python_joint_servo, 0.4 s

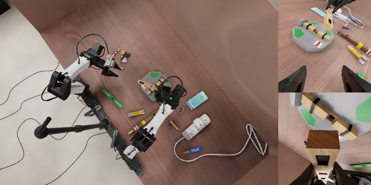R joints 17 117 99 -59 -38 70, 394 -26 146, 0 63 -77, -77 -49 -41, 22. L joints 25 73 36 -40 68 60, 255 199 155, 48 -80 -36, -77 -58 26, 50. Camera 181 -132 1406, 8 12 -99, 81 -58 0
right.servo_j([0.291, 2.040, 1.725, -1.025, -0.662, 1.214])
right.gripper.move(0.022)
left.servo_j([0.431, 1.267, 0.628, -0.700, 1.191, 1.047])
left.gripper.move(0.050)

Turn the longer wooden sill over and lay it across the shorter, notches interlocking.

right.servo_j([0.306, 2.164, 1.843, -1.079, -0.564, 1.561])
right.gripper.move(0.011)
